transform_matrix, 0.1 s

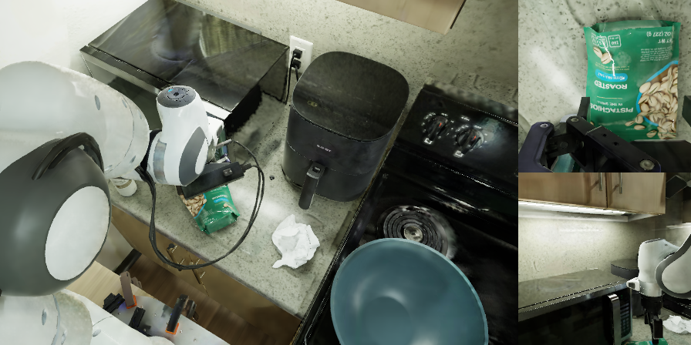R 412 94 102, 4 -3 -100, -78 62 -5, 87. Camera 62 -237 900, 48 25 -84, 46 -89 0
matrix: -0.619 -0.784 0.036 0.412 -0.785 0.618 -0.034 0.094 0.004 -0.050 -0.999 0.102; gripper: 0.087

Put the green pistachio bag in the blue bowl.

matrix: -0.615 -0.788 0.029 0.415 -0.789 0.614 -0.027 0.099 0.003 -0.039 -0.999 0.095
